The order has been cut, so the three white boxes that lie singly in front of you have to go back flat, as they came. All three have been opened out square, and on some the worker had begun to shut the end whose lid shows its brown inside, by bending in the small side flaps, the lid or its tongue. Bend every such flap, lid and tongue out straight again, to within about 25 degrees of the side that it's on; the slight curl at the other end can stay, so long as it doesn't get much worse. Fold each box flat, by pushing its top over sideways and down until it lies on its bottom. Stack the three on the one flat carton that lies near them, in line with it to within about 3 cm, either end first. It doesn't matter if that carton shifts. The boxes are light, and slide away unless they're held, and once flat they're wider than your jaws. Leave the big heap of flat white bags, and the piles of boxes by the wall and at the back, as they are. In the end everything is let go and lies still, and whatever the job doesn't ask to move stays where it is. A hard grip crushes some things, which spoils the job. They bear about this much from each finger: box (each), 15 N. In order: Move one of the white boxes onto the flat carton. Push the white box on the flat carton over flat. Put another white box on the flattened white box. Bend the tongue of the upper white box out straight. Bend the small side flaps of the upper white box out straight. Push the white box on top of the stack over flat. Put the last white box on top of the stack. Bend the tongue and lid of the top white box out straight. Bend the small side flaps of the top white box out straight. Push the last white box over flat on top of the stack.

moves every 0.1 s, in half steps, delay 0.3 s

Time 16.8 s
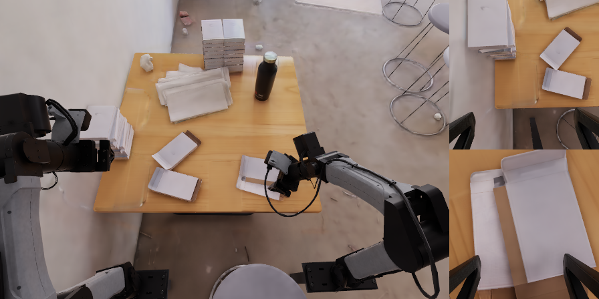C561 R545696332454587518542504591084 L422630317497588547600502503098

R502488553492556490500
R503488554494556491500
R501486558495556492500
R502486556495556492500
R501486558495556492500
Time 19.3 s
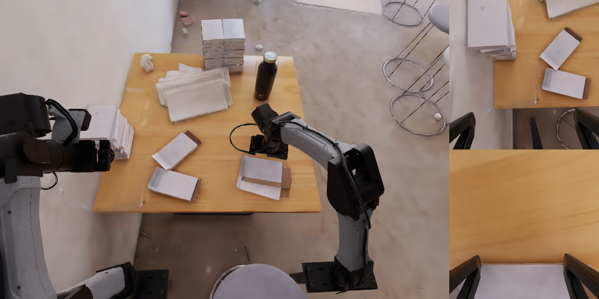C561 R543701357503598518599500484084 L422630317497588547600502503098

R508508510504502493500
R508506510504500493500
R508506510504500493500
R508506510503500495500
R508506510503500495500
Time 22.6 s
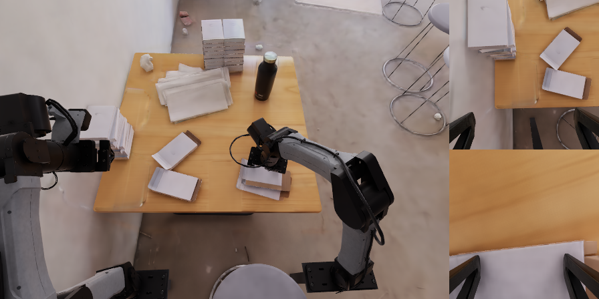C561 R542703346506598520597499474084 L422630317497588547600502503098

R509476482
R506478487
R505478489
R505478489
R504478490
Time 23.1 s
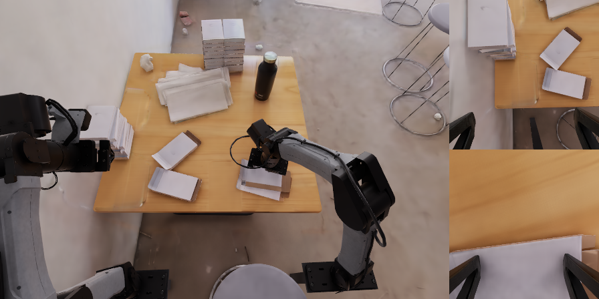C561 R542703345507598519596498474084 L422630317497588547600502503098

R504478490
R505478489
R504482493
R504492493
R506502494
R503506495
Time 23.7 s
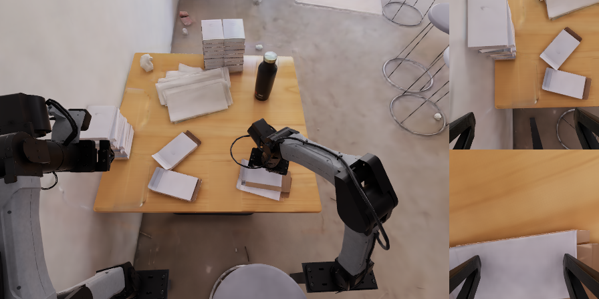C561 R543700344506598520596499473084 L422630317497588547600502503098

R502502497
R500502500
hold
R513516520494500498500
R525530539488500497500
R521530568491500499500
R516530583493498503500
R505518563495496504500
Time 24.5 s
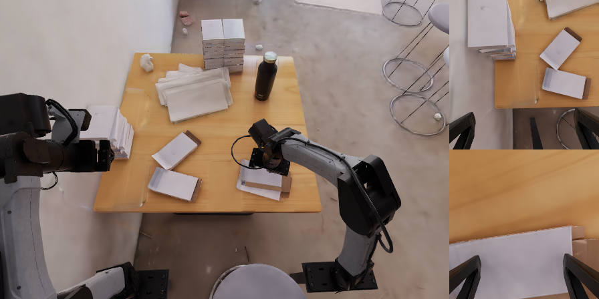C561 R544700344508598517596497472084 L422630317497588547600502503098

R499514549497494505500
R499514547498496503500
R490516527
R483516508500496504500
R479514496
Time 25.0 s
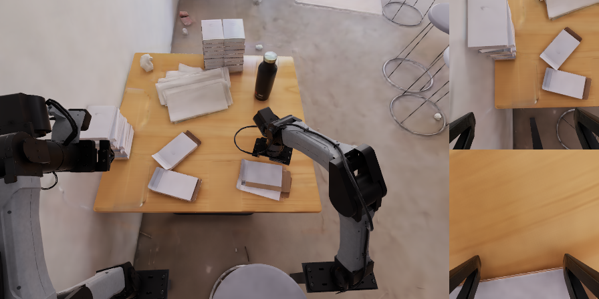C561 R547702356508598516596497471084 L422630317497588547600502503098

R482516491501498503500
R484518488
R490516489502500501500
R495512492
R493508489
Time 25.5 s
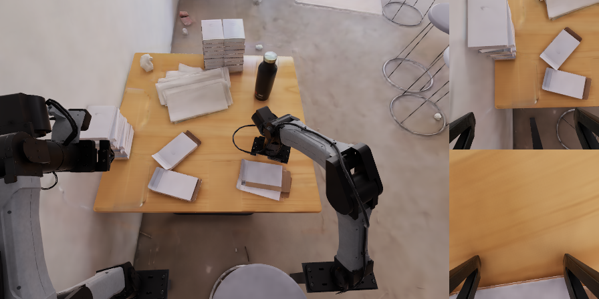C561 R545704355508598516596497472084 L422630317497588547600502503098

R490504486500498500500
R488504490
R492504495
R495504497
R498504499
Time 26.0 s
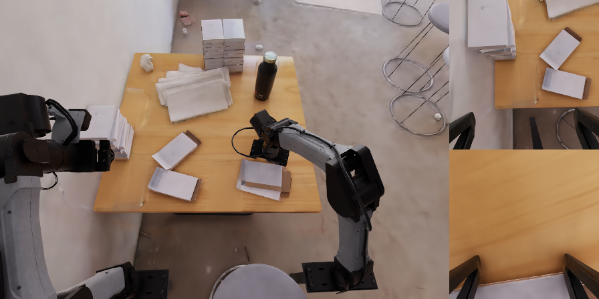C561 R544704354508598518596497472084 L422630317497588547600502503098

R498504499
R498504499
R498504499
R498504499
R498504499
R498504499
R498504499
R498504499
R498504499
R498504492
R498504485
R498504477
R498504470
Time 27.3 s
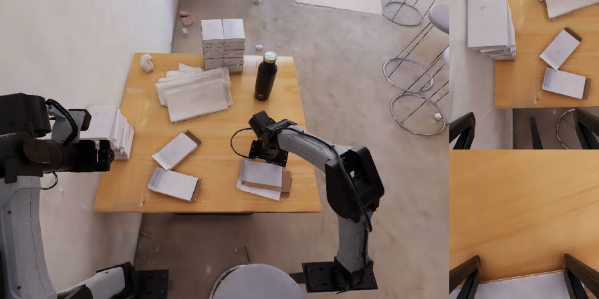C561 R544704353508598519596497472084 L422630317497588547600502503098

R498504470
R498504470
R498504473
R498504473
R499504478
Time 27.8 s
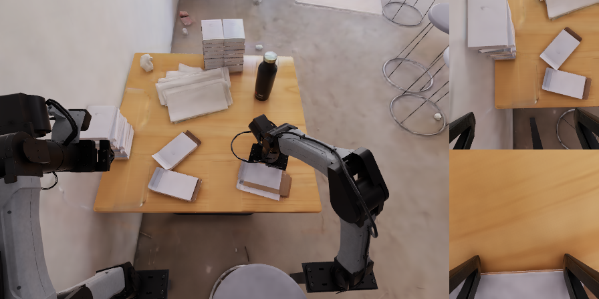C561 R544704350507598519596498473084 L422630317497588547600502503098

R499504478
R499504478
R499504478
R499504483
R500504488
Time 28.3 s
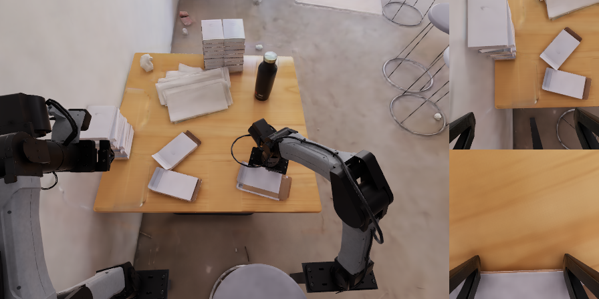C561 R543704346507598519596498472084 L422630317497588547600502503098

R501504491
R501504491
R501504491
R500504493
R502504494
R500502496
R499502497
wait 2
R504486509502500501500 L517516511506510499500
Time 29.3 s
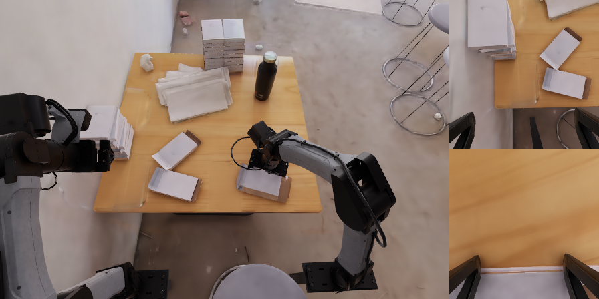C561 R543704345507598519596498472084 L422630317497588547600502503098

R509470520 L535532522509522496500
R502462515 L547552530510530495500
R490454515505500503500 L554556534511534493500
R482450522510500506500 L552554530511534493500
R484456514510502506500 L550556529510532492500
R486462503511502505500 L551558532509534494500
R492468495510504504500 L552562533509534494500
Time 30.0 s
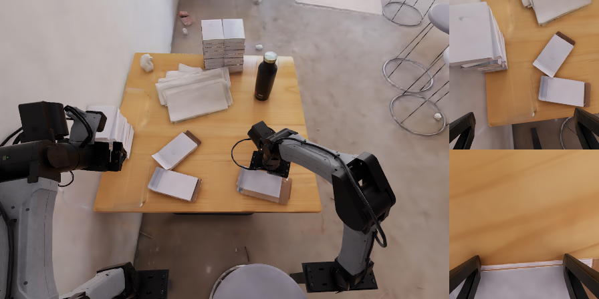C561 R544703342510598514596494473084 L428640325506584554599500490098

R499472494508504503500 L543546522506528494500
R498478499510506504500 L543552522503528492500
R494478501511506505500 L545558531504530493500
R489478498513506506500 L550574534504532493500
R490478505513506506500 L541560521502526494500
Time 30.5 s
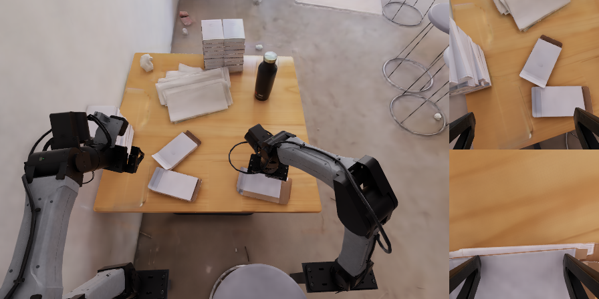C561 R543702337510599514597494475084 L434651332517580557597498474098

R492482509511506505500 L544556521503528492500
R495486511511506505500 L547554530510532492500
R495490508511504505500 L553566531510534492500
R496496507510504504500 L557574526507536493500
R497502505506504502500 L558570527508538491500
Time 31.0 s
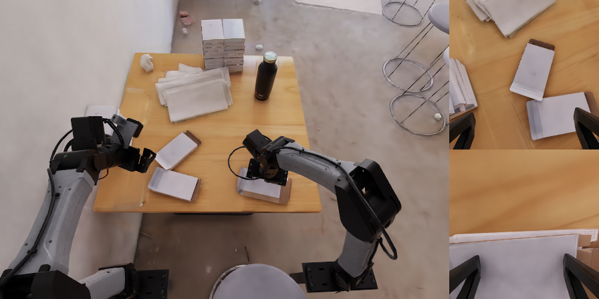C561 R541702334509598515596495474084 L441662340528576559592497460098

R498506506 L555564525508536491500
R498506506 L542548512504528493500
R498508506 L535540508503524495500
R498508506 L530534509506520494500
R498510506 L527538510503518495500
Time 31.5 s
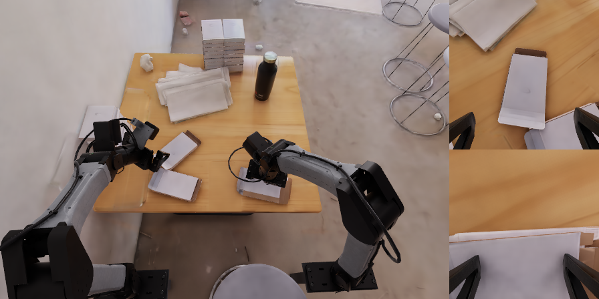C561 R541703334509598517596496473084 L448676348541571557583497444098

R497510508 L526540504500516496500
R497510508 L524532503502516497500
R497510508 L522526499502514497500
R497510508503502502500 L520522498502514497500
R497510508 L518518497500512496500
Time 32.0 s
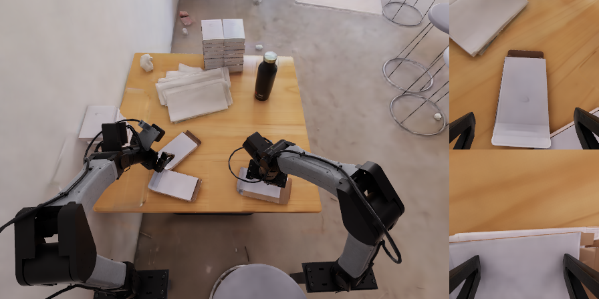C561 R541703334509598517596496473084 L451681351546568556579498438098

R497510508 L515518498502510497500
R497510508 L513516501504508498500
R498510506 L512518503504506498500
R498510506 L513518499501506498500
R497510508 L513516494499506497500
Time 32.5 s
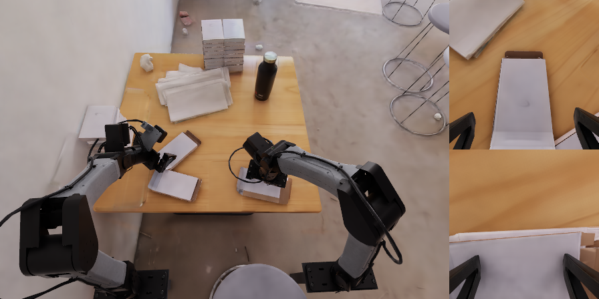C561 R541703334508598518596497473084 L451683353548567557577499436098

R497510508 L513510491499506497500
R497510508 L513510491499506497500
R497510508 L513508491499506497500
R497510508 L513508494499506497500
R498510506 L510506495499506497500
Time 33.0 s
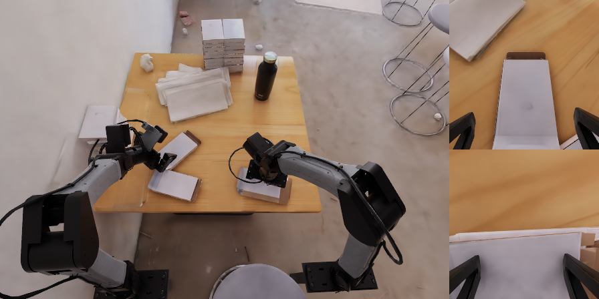C561 R541703334508598518596497473084 L451685354548566557577499436098

R498510506 L508504495
R497510508 L504502498
R498510506
R497510508
R497510508
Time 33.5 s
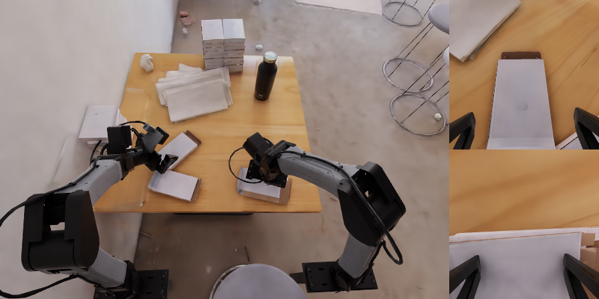C561 R541703334508598518596497473084 L453686353551565556575498434098

R497510508
R491482511505502503500 L503514507
R485454516510502506500 L504528512
R485448516509502508500 L505536518499502502500
R483444520511502509500 L503536521
R510436521511502509500 L501532513
R537430512506500509500 L499526509
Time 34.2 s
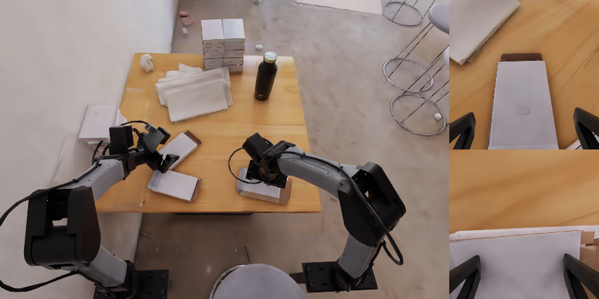C561 R541702332509598517596496474084 L454689354552565556574499433098

R532440513506498509500 L498512503
R530454519512484510500 L498516496
R524466518517468511500 L497516498
R528468515520458510500 L497510501
R528464515521452511500 L498508499
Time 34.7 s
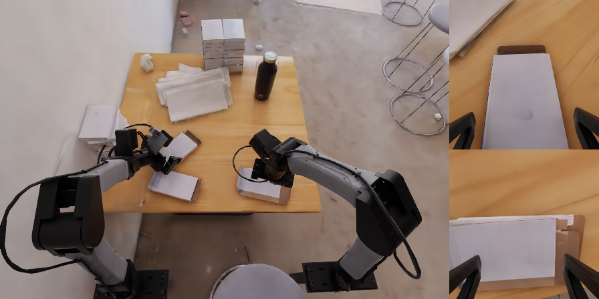C561 R545695330506598517597498476084 L454695356552565556574499433098

R527468513521448508500 L498504499
R529472511519446507500
R527472510520446506500 L496502500
R527470510520444506500 L497502501
R525470509522444507500 L497502501
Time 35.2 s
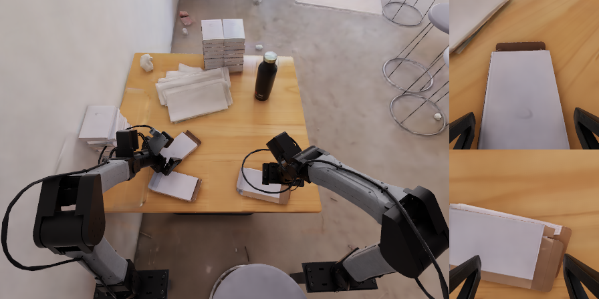C561 R550693329494597525600505504084 L454696356552565555574499432098

R524470511521444508500 L497502501
R523472508521442508500
R521472508522442509500
R521472504521442508500
R522472499519442507500
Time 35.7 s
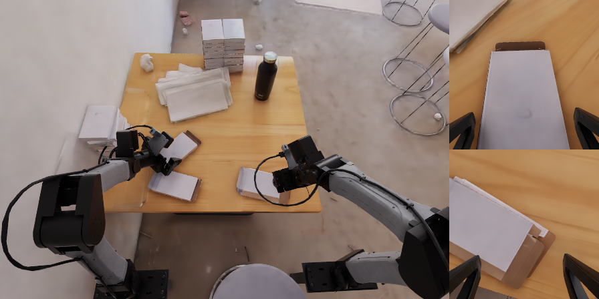C561 R556691328482594528593507536084 L454696356552565556574499433098

R522472499521442508500
R523474498521442508500
R522466507524440511500
R518458516527440510500
R517464518527440510500
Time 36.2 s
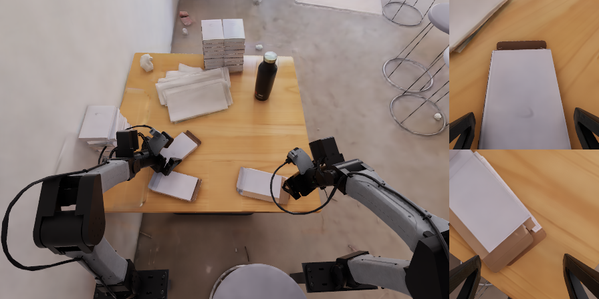C561 R562690325469591526576508565084 L454696356551565556574499433098

R516468520526442512500
R510470525522456509500
R507474523521464508500
R508474521518470509500
R512474519516472508500
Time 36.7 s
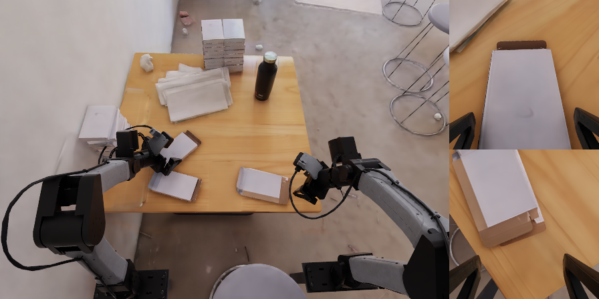C561 R566689323457588518551507586084 L454696356551565556574499433098

R512476519516474508500
R508480521517476506500
R505484522517476503500
R504482524515484502500
R503480528514492504500
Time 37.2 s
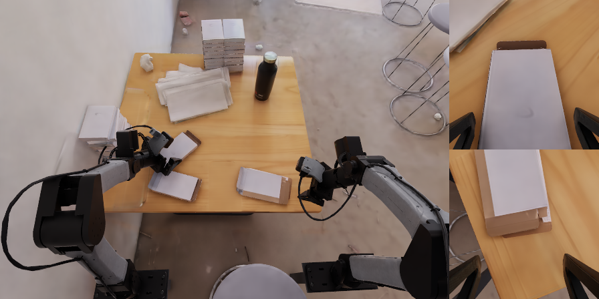C561 R567689321452587513535506594084 L454696356551565556574499433098

R505476529512498503500
R505478529511500505500
R505478529510500504500
R505478529510502504500
R504482524508502503500
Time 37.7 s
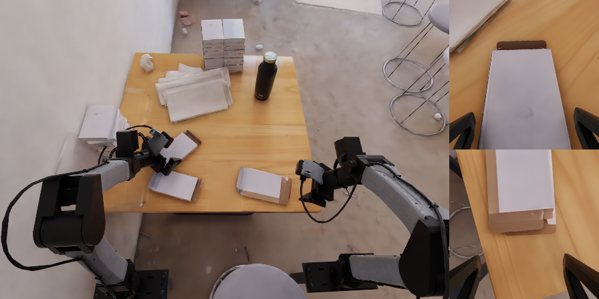C561 R567690320451587511527504596084 L454696356551565556574499433098

R502490511
R500494507
R501496503
hold
hold
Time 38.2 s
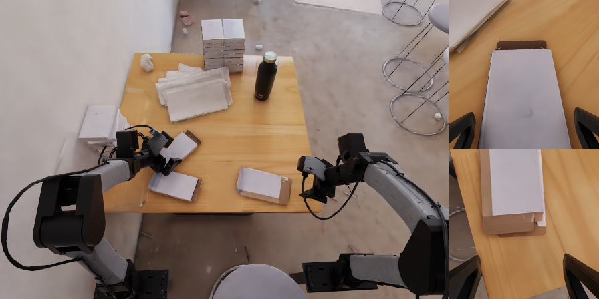C561 R568687323450585514528501596084 L454696356551565556574499433098

hold
L500504500
L500510500
L500514500
L500516500
L499512502
L499512502
L499512502
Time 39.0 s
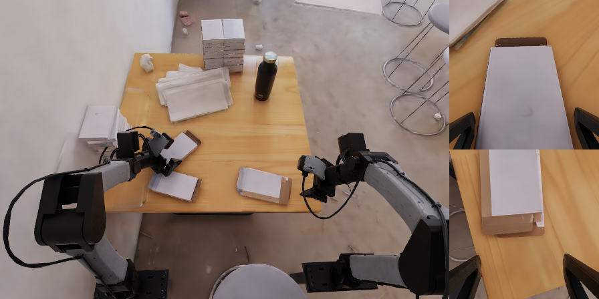C561 R568687323450585514528500596084 L454698355551566556574499433098

L500510500
L500504500
hold
hold
hold
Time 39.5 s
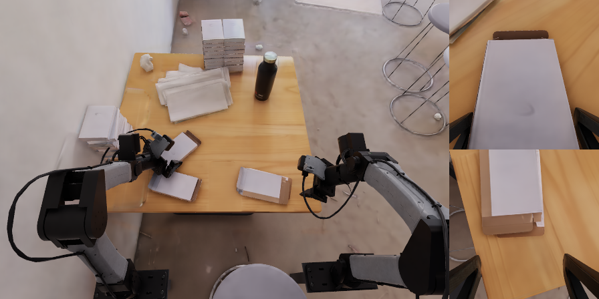C561 R568687323450585514528500596084 L454701355551566555574499433098

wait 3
L499498502500500500495
L499498502498500499495
L499498502500500500495
L499498502500500500495
L499498502500500500495
L499498502500500500495
L499498502500500500495
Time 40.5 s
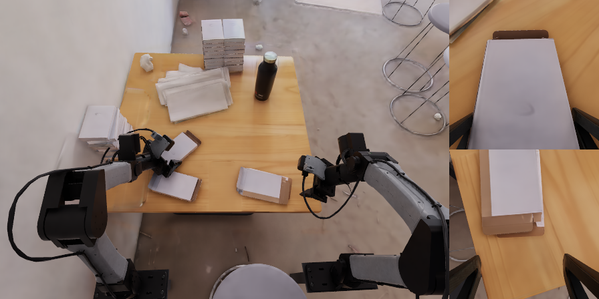C561 R568687323450585514528500596084 L454701355551566555574499433090

L501498503500500500495
L501498503500500500495
hold
R500500500500500500495 L500458512506500499508
R500500500500500500495 L499420521512500500500
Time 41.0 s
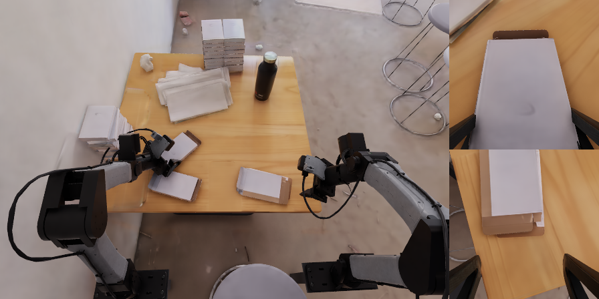C561 R568687323450585514528500596084 L454701355551566555574499433085

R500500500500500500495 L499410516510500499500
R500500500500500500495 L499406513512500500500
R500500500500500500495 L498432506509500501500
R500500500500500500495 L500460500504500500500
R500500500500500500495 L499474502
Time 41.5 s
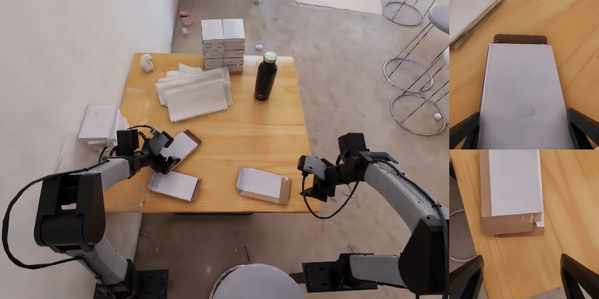C561 R568687323450585514528500596077 L454693356551567554574497433084

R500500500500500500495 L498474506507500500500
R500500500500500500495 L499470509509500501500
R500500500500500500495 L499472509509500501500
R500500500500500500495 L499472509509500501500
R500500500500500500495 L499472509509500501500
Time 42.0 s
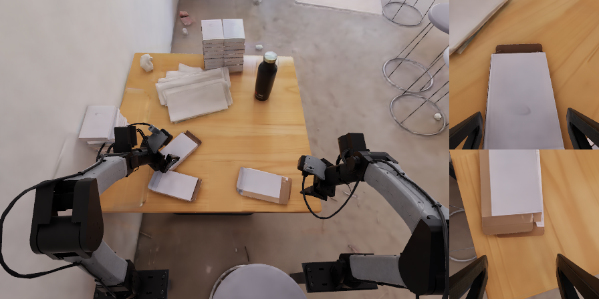C561 R568687323450585514528500596068 L454692355551568552574496433084

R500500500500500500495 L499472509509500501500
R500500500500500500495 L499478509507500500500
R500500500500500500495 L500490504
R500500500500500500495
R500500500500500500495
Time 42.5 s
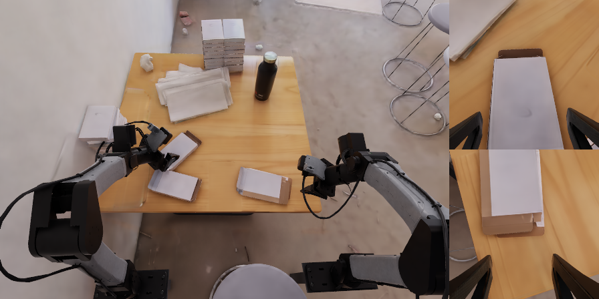C561 R568687323450585514528500596060 L454689355551566555574498433084

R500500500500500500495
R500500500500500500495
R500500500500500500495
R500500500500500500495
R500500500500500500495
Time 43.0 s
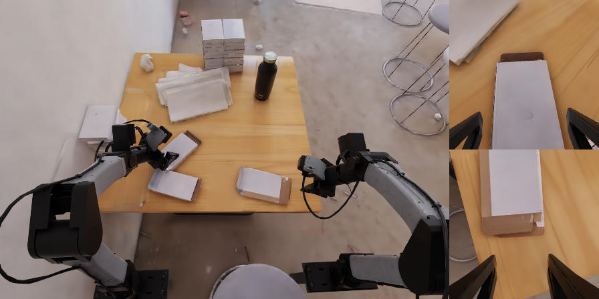C561 R568687323450585514528500596051 L454688356551566555574499433084

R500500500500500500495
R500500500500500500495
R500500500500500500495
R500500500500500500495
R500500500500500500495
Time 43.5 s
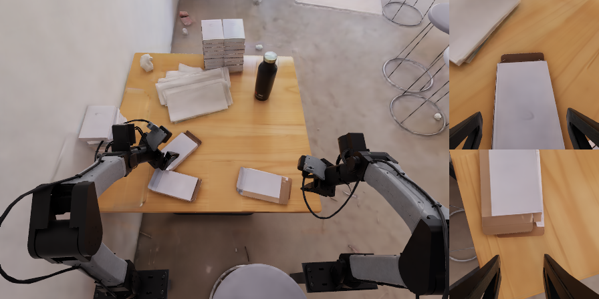C561 R568687323450585514528500596043 L454688356551566555574499433084

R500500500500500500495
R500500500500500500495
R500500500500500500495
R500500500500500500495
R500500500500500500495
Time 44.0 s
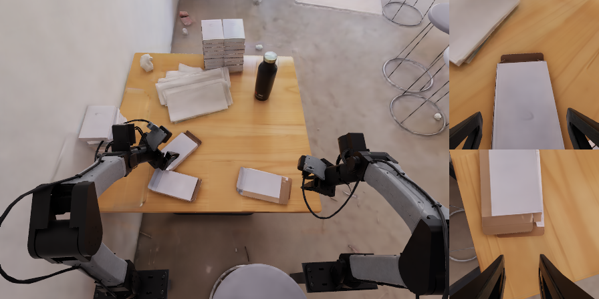C561 R568687323450585514528500596034 L454688356551565555574499433084

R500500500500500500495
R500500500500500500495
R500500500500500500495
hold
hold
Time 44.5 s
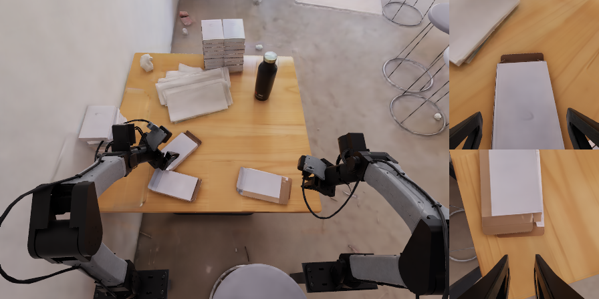C561 R568687323450585514528500596025 L454688356552565555574499433084

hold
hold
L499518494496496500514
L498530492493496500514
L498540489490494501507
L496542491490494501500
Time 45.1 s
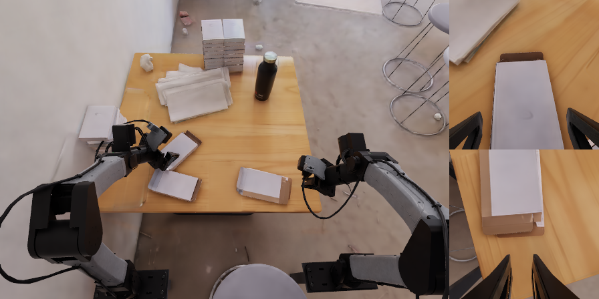C561 R568687323450585514528500596023 L454689356552565555574499433090

L496544491488492500500
L496546491487492501500
L497538493489494502500
L499532497493496503500
L503528502498498503500
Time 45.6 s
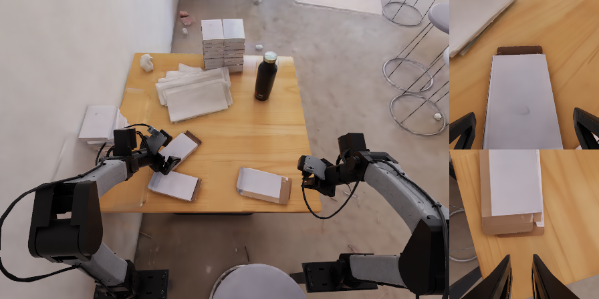C561 R568687323450585514528500596023 L454693354551566555575496435097

L503524507501498503500
L502518508501498503500
L501518506
L502520501
L500522500
